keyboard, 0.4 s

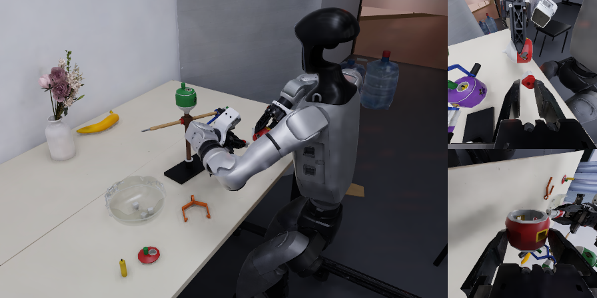R 116 601 1064, -62 67 -42, -42 -73 -54, 60. L 52 586 992, 69 48 55, 58 9 -81, 20. Camera 718, 0 52 85, 100 0 0

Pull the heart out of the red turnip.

R> x15 L> a15 f17 s18 k12 e2 j10 x15
